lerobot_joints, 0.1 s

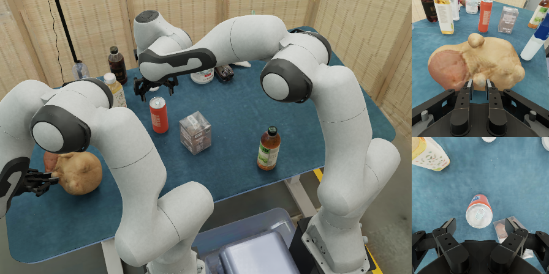R joints 27 33 14 -88 -8 120 -7, 550 177 178, -2 0 -100, 7 -100 0, 85. L joints 24 34 39 -116 -57 89 107, 360 564 104, 35 -73 -59, -86 -50 12, 22. Camera -471 276 1277, 59 -15 -80, -26 -97 0
{"right_j1.pos": 26.8, "right_j2.pos": 33.1, "right_j3.pos": 13.7, "right_j4.pos": -88.4, "right_j5.pos": -8.1, "right_j6.pos": 119.9, "right_j7.pos": -6.9, "right_grip.pos": 100, "left_j1.pos": 24.3, "left_j2.pos": 34.4, "left_j3.pos": 39.3, "left_j4.pos": -115.5, "left_j5.pos": -57.5, "left_j6.pos": 89.2, "left_j7.pos": 106.6, "left_grip.pos": 25}

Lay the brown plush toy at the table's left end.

{"right_j1.pos": 27.0, "right_j2.pos": 33.0, "right_j3.pos": 13.6, "right_j4.pos": -89.1, "right_j5.pos": -8.6, "right_j6.pos": 120.8, "right_j7.pos": -6.5, "right_grip.pos": 100, "left_j1.pos": 26.2, "left_j2.pos": 36.0, "left_j3.pos": 37.9, "left_j4.pos": -114.2, "left_j5.pos": -59.7, "left_j6.pos": 86.8, "left_j7.pos": 107.0, "left_grip.pos": 0}
